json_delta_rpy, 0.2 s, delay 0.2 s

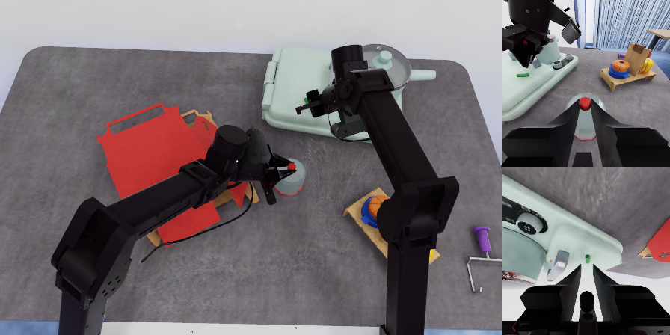R 571 -196 133, 50 19 -84, -36 93 -1, 21. L 396 -117 117, 22 -89 -40, -97 -24 0, 19. Camera 0 2 850, 48 -4 -88, -2 -100 3

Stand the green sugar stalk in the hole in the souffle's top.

{"right": {"position": {"x": 2.2, "y": 1.2, "z": -6.0}, "rotation": {"roll": -0.1, "pitch": 0.3, "yaw": 0.6}}, "left": {"grip": 0.00}}
